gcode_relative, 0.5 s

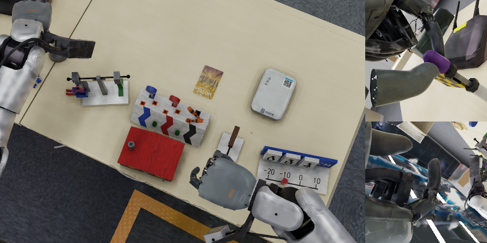R 325 33 241, 59 35 -73, -48 88 4, 25, tips -47 149 34, -12 175 84, -19 121 31, -40 123 35, -59 115 34. L 470 546 132, -13 30 -94, -89 -45 -2, 14, tips 45 -121 82, 40 -144 117, 16 -111 61, -1 -116 67, -23 -112 66. Camera 140 -5 1228, 25 13 -96, 47 -88 0

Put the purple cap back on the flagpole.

T1 G91 G1 X0.0 Y0.0 Z0.0 A0.0 B0.0 C0.0 S25.9
T2 G91 G1 X0.1 Y-1.0 Z-1.1 A0.1 B0.5 C0.0 S18.0
T2 M100 (index) 0.1 -0.9 0.3
